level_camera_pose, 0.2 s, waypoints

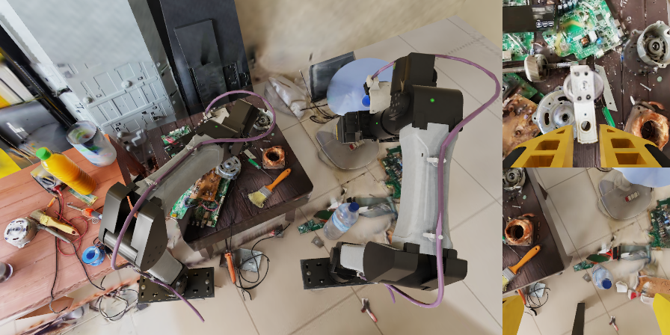R 262 545 387, -2 89 45, 100 0 5, 93. L -72 688 450, -10 83 56, 89 -17 41, 15. Camera 843, -1 88 47, 100 2 0
R565636347498589545600500505093 L482672363490583556589483541015

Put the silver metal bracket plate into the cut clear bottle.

L475667362490583554584478550000
